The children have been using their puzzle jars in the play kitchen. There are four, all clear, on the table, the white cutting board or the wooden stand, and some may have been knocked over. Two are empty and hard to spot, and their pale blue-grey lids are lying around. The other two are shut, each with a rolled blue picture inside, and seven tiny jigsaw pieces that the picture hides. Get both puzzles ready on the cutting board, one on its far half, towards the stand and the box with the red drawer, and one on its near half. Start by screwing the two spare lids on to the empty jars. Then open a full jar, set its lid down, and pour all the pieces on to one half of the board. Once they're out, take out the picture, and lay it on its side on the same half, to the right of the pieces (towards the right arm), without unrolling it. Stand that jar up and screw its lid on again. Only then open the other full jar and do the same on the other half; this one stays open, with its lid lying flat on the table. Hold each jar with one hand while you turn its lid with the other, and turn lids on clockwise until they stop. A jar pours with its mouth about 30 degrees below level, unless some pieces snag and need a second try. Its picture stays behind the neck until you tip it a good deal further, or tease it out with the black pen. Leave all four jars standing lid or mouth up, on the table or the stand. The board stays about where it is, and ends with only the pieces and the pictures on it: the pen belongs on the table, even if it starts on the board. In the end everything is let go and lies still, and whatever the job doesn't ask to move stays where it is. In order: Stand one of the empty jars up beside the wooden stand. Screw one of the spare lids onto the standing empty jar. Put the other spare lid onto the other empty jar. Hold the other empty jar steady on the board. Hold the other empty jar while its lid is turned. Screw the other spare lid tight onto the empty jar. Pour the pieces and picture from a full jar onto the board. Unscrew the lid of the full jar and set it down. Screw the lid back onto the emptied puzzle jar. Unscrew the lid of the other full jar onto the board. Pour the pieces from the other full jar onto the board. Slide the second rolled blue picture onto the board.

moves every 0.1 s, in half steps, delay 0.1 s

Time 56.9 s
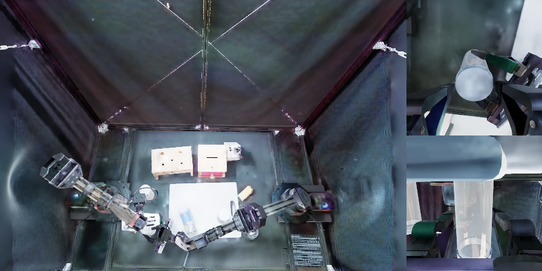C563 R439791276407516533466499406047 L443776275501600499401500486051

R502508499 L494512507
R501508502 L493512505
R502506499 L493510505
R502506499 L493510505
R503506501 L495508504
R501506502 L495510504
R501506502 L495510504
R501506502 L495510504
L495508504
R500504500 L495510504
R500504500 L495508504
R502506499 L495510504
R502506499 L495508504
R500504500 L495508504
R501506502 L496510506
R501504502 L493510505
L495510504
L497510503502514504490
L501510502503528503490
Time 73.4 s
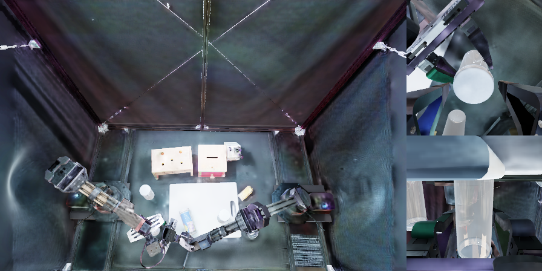C563 R444792275407516533466499406047 L448779274501600499586500550057

L496506500501502502460
L494506500501502502460
L494508500501500502460
L494506500
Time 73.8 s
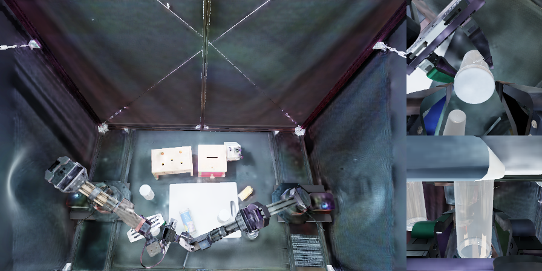C563 R444792275407516533466499406047 L448779274501600499586500550053

L494506500
L494506500501504502490
L494506500501508502490
L494506500501534502490
L493504503501556502490
L492504501501574502490
R500494500 L492504501501578502490
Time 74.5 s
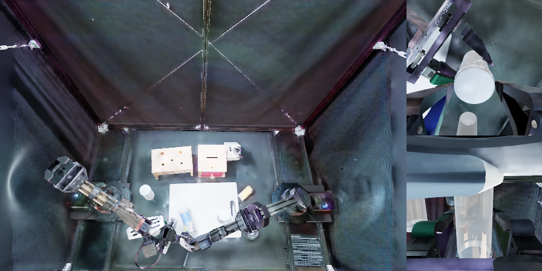C563 R444793275407517533466499406047 L448778274502600499596499530053

R499492498 L492506501501582502490
R498492501 L492506501503582501490
R500492500 L490506502503582503490
R499490498 L490506502503582503490
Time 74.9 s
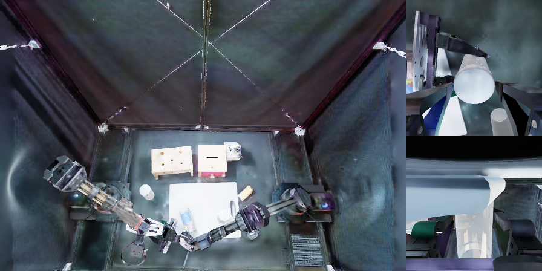C563 R444794275407518533466499406047 L449778274503600498598497480053

R499490498 L489506500503590503490
R499490498 L489506500502594504490
R499490498 L491504499502598504490
R499488498 L491504499502600504490
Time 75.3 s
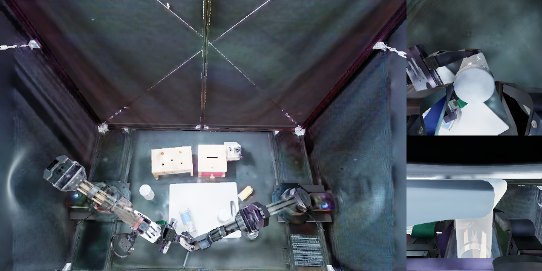C563 R444794275407518533466500406047 L449778274503600498571497430053

R499488498 L491504499503600503490
R499488498 L491504499503598503490
R498492501 L493504499502594504490
R498492501 L494504500502590504490
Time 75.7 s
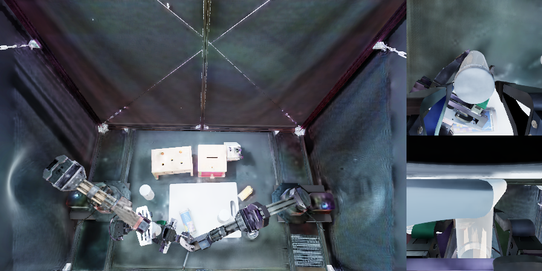C563 R444794275407517533466500406047 L449778274503600498516498401053

R499492498 L492506501502566506490
R499494498 L492508501502546506490
R498496501 L492506501504524505490
R498494501 L492506501502510504490
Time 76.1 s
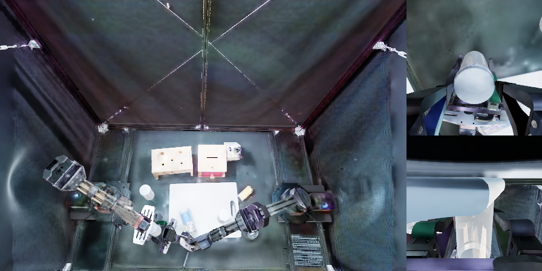C563 R444794275407517533466500406047 L449778274503600498478498402053

R498494501 L492506501502506504490
R498494501 L492506501502504504490
R499494498 L492508501502502506490
R498494501 L491506499
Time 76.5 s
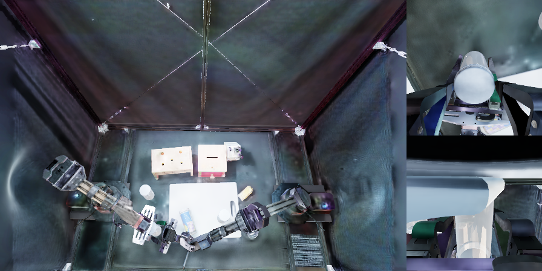C563 R444794275407518533466500406047 L448778274503600498475499403053

R498494501 L492506501
L492506501
L494504500
R498494501 L493504499
L492506501
L492506501
R498494501 L494504500
L494504500
L494504500
L492506501
L492506501
L494504500
R500498500501500502490 L494504500
L494504500
L494506500
L494506500
L492506501
L496494500501502502490
L498482496
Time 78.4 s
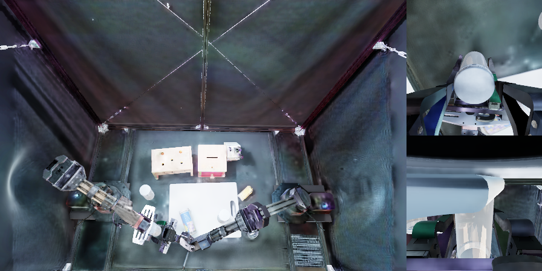C563 R444793275407518533466500406046 L448778274502600498475499403053

L496486500
L494492500502502504490
R501506497 L495494498
R501506497 L495494498
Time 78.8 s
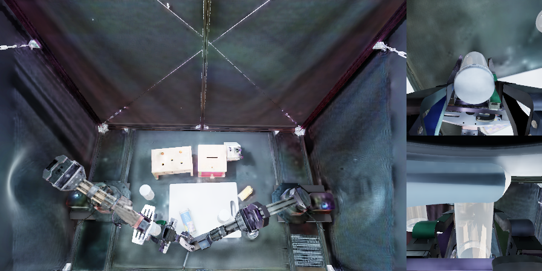C563 R444792276407516533466500406046 L448777274502600499475499403053

R501504497 L497496497
R502504499 L495496498
R502508499 L497496497
R502508499 L497498497
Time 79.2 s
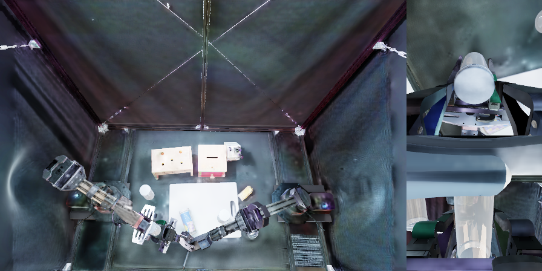C563 R443792276407516533466500406046 L448777274501600499475499403053

R502508499 L497498497
R502510499 L497498497
R502506499 L497498497
R502506499 L498498496
R502508499 L497498497
R502508499 L497498497
R502508499 L497498497
R502508499
R502508499 L495512498501500502490
R502508499 L493526499
R503508497499498498518 L496522500
R501504502500500500518 L496516500
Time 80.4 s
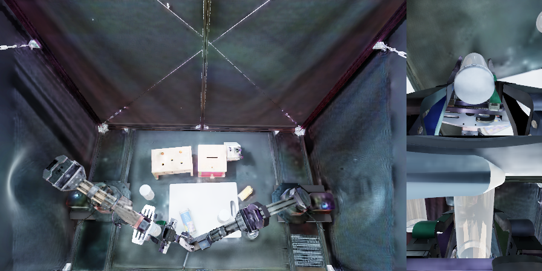C563 R444792275407517533466499406048 L448778274501600498475499403053

R502496504500500500512 L501508502
R502492504 L503504501
R517482500 L503506501
R531474492 L503506501
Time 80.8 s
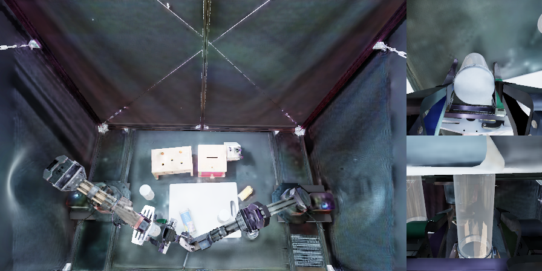C563 R444790275407516533466499406062 L447778274500600499474499403053

R557476481 L503506501
R578486468 L503506503
R572500469 L501506502
R554512474 L503506501
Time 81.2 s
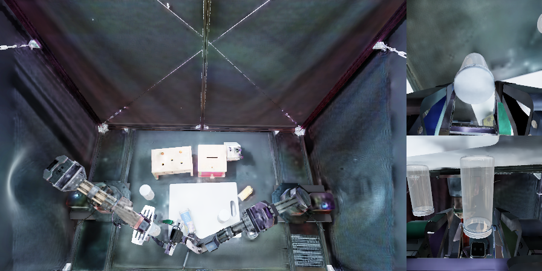C563 R453785273407516533466498406063 L447778274500600499474499403053

R531518485 L501506502
R514518497 L503506501
R506516500 L503504501
R506512498 L503506501
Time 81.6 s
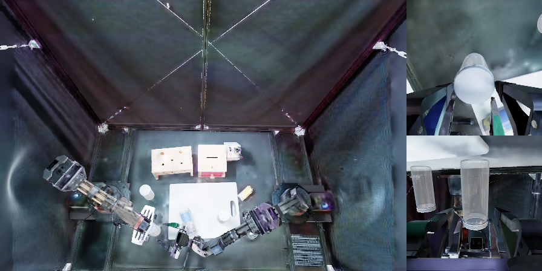C563 R458786270407516533466498406063 L447778274500600499474499403053

R506514498 L503504501
R504512498 L503504501
R504510500 L503506501
R503508497 L503506501
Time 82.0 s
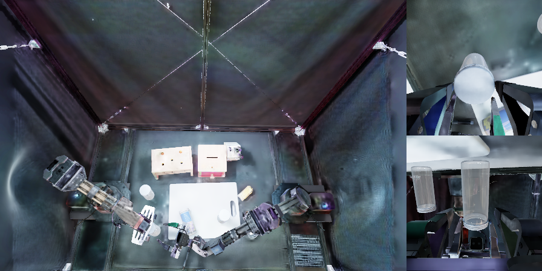C563 R458786271407516533466499406063 L447778274500600499474499403053

R502506499 L503506501
R500506496 L503504501
R502504499 L503504501
R502504499 L503506501
R502504499 L503504501
R498502501 L503506503
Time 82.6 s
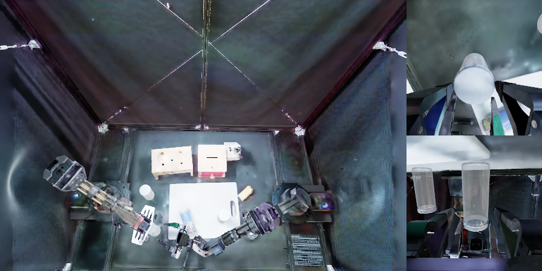C563 R458787270407516533467499406063 L447778274500600499474499403053

L503506501
L503504501
L503506501
L503506501
L503506501
L503506501
L501506502
L503504501
L503504501
L503506501
L503504501
L503504501
L503504501
L503504501501500497514
L503504501501500497510
L503504501499500498509
L505502502
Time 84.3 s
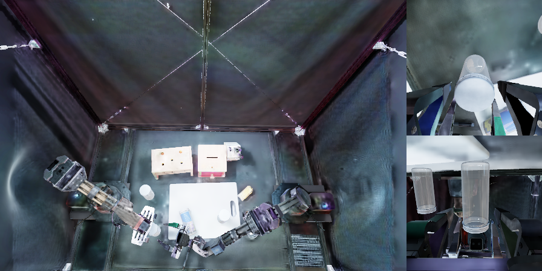C563 R458787270407517533467499406063 L447779273499600499473499404061

L506500504
L506500504
L506498504
L505494502
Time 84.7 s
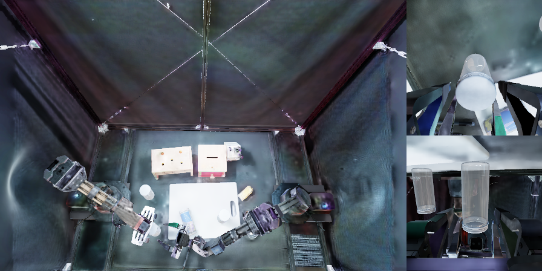C563 R458787270407517533467499406063 L447779273500600499474499404062

L506488500498498496500
R516486507505494496500 L504464498
R529472514508488493500 L506438498
R561444538517470484500 L506426498498496496500
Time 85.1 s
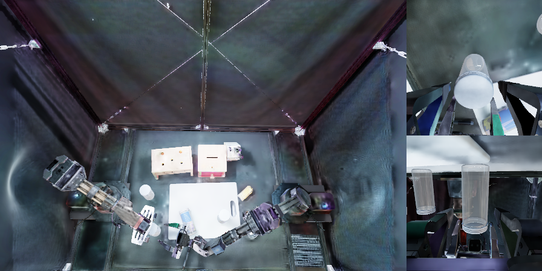C563 R460787270407518531469501405063 L447777274500600499474499403062

R585422561527458481500 L507428497498492496500
R603418588533450480500 L514446498497464499500
R613424597536446483500 L521462498498438501500
R622438599542450485500 L528476500498406501500
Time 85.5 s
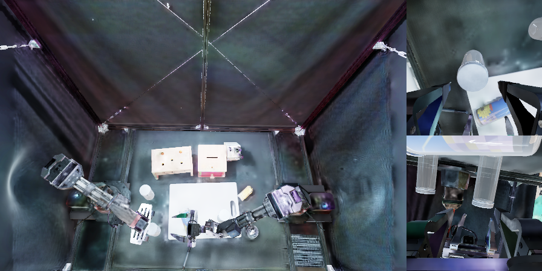C563 R473774278403525508496518402063 L448768274500600499488499401062

R630446596546456490500 L532482500498388501500
R636458592550472491500 L537488500498380501500
R640470590555484491500 L540494499496378502500
R630488577551492492500 L541498501498378501500
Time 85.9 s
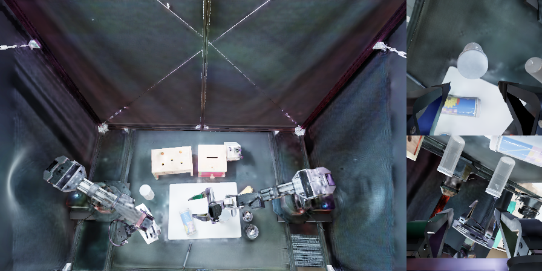C563 R495762295405530493520544412063 L452766275498600499556500417062

R621504565547496494500 L543500500498378501500
R590520546535500495500 L545504499498378501500
R565528532524502495500 L547504498497376499500
R537532517511502495500 L545506499497376499500
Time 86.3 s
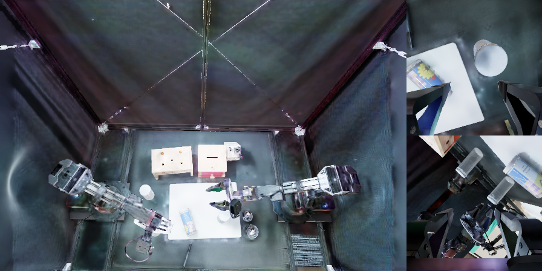C563 R513759304405531498524567429063 L458768276496600498598503482062

R520526513503504497500 L547506498499378498500
R508526510498504494500 L548506500499378498500
R503522507498504494500 L548508500499378498500
R503522507498502494500 L548510502499378498500
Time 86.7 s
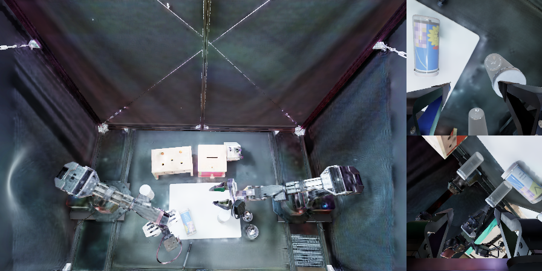C563 R515760305405531499523569432063 L464772277497600497581505558062

R503522507498502494500 L548510502499376498500
R503522507498504494500 L548510502499378498500
R503522507496504495500 L548512502499378498500
R505522507496504495500 L551512503499378498500
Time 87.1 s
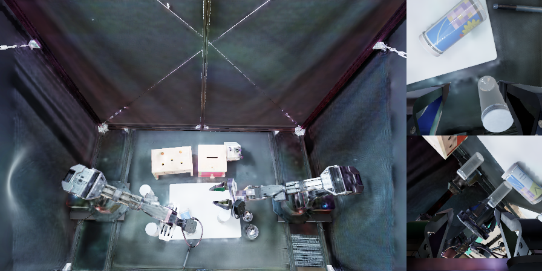C563 R515760305405531499524570432063 L470776278497600496515504599062

R504518505 L549514504499378498500
R504512505 L549514504499378498500
R503508503 L549512504501378497500
L549512504499378498500
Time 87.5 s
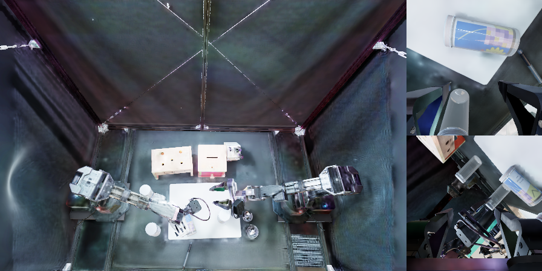C563 R516762306406533500524568431063 L477781279498600495439503579062

L550512506500378500500
L549514508500380500500
L548512506502382499500
L543508504501400497500
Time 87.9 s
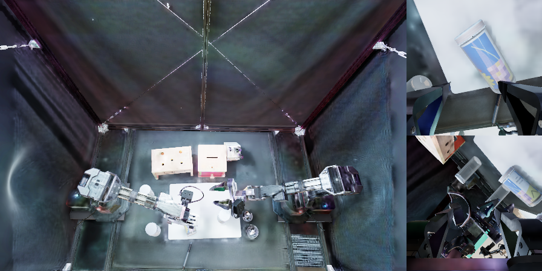C563 R516763306406533500524568431063 L483786280498600494401499513062

L536504503500420496500
L526494505500450496500
L519488503500470496500
L513484501500486494500
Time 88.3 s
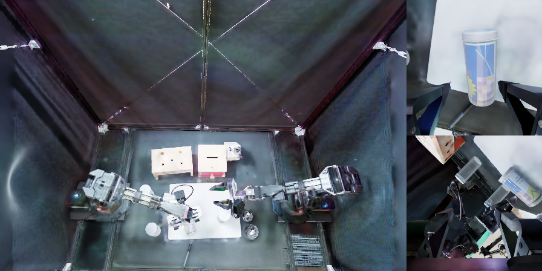C563 R516763306406533500524568431063 L487788281499600495406498467062

L513486501500494494500
L511486500
L509486501
L509486501
